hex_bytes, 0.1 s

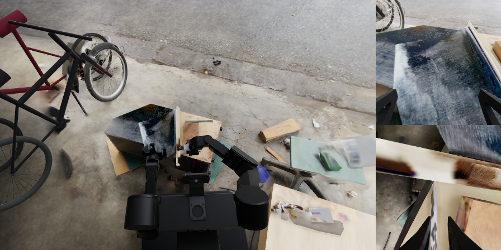R -7 1199 534, -37 93 10, -17 -17 97, 20. L -211 1146 547, -2 34 94, 100 0 2, 99. Camera 1225, 0 85 52, 100 1 0

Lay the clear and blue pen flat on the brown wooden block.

7F97FD811800800800C9780080080080080080002C
